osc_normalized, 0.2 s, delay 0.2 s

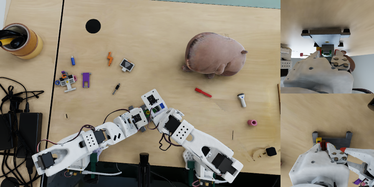R 98 -42 52, 8 7 -99, -56 83 1, 10. L 104 15 46, 39 -72 -57, 88 48 -1, 29. Camera 101 17 669, 12 1 -99, 7 -100 0

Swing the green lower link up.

[0.007, 0.008, 0.012, 0.000, -0.002, 0.005, 0.57, 0.002, 0.000, -0.001, 0.000, 0.000, 0.000, 0.51]
